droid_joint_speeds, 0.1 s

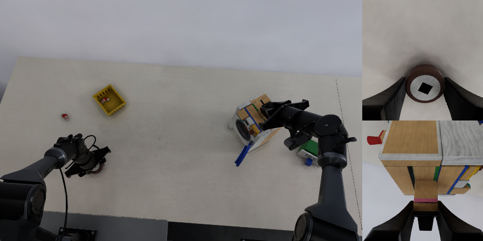R joints -15 98 -77 44 52 109, 434 -297 233, 60 36 -71, -52 85 -1, 31. L joints 1 103 -45 -1 36 -37, 264 293 18, 0 0 -100, 61 -79 0, 51. Camera 71 -36 966, 39 2 -92, 6 -100 0

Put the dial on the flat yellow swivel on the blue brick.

[0.00, 0.00, 0.00, 0.00, 0.00, 0.00, 1.00, -0.11, -0.24, -0.16, 0.04, 0.23, -0.01, 0.90]
